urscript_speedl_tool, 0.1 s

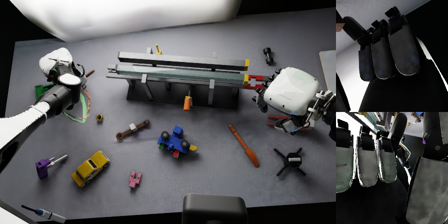R 175 684 188, -57 71 -41, 63 5 -78, 30, tips 48 101 69, 50 46 74, 23 76 8, 36 74 -7, 49 74 -22. L -379 826 378, 38 86 33, -65 -1 76, 11, tips 27 -97 61, 26 -59 64, 13 -81 3, 28 -79 -10, 44 -78 -23. Camera 852, -10 95 29, 99 11 0

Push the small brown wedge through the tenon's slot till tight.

speedl(in_tool([0.000, 0.000, 0.000, 0.00, 0.00, 0.00]), a=5) # right
rq_move(159) # right
set_thumb([0.000, 0.000, 0.000]) # right
set_index([0.000, 0.000, 0.000]) # right
set_middle([0.000, 0.000, 0.000]) # right
set_ring([0.000, 0.000, 0.000]) # right
set_little([0.000, 0.000, 0.000]) # right
speedl(in_tool([-0.008, 0.005, -0.005, -0.03, -0.02, -0.01]), a=5) # left
rq_move(255) # left
set_thumb([0.000, 0.000, 0.000]) # left
set_index([0.000, 0.000, 0.000]) # left
set_middle([0.000, 0.000, 0.000]) # left
set_ring([0.000, 0.000, 0.000]) # left
set_little([0.000, 0.000, 0.000]) # left
